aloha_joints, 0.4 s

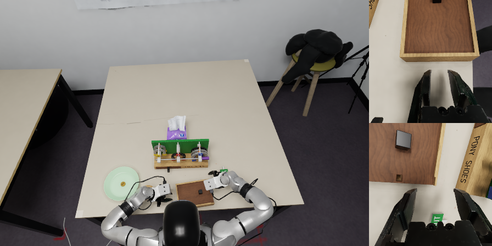R joints -74 -82 82 -12 21 3 38, 290 -150 71, 32 40 -86, 87 23 43, 54. L joints -41 71 -44 -24 -39 30 -44, 225 63 47, 7 -70 -71, -100 -9 -1, 25. Camera -88 2 1150, 57 -3 -82, -7 -100 -1
[-0.707, 1.238, -0.769, -0.414, -0.676, 0.518, -0.769, 0.30, -1.300, -1.425, 1.433, -0.202, 0.359, 0.049, 0.671, 0.66]

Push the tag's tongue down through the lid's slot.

[-0.707, 1.239, -0.769, -0.414, -0.676, 0.518, -0.769, 0.30, -1.058, -1.475, 1.272, -0.199, 0.773, 0.235, 0.334, 0.67]
